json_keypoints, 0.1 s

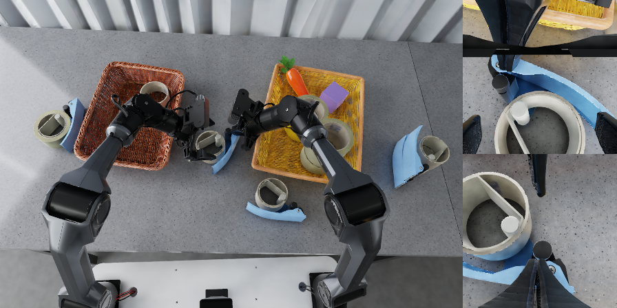R 418 -62 67, 18 57 -80, 95 -31 -2, 0. L 388 11 76, 2 -71 -70, -100 -1 -2, 96. Camera -2 -1 868, 40 -5 -92, -4 -100 4
{"right": {"points": [396.9, -130.7, 163.6, 408.4, -59.1, 67.4, 427.4, -65.4, 67.1]}, "left": {"points": [385.7, 95.8, 160.5, 329.9, 10.1, 75.1, 446.0, 11.1, 77.1]}}

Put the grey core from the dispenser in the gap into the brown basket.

{"right": {"points": [393.7, -128.8, 162.9, 406.3, -57.0, 67.1, 425.3, -63.3, 67.0]}, "left": {"points": [385.1, 95.0, 145.8, 327.6, 8.1, 62.5, 444.2, 9.2, 62.6]}}
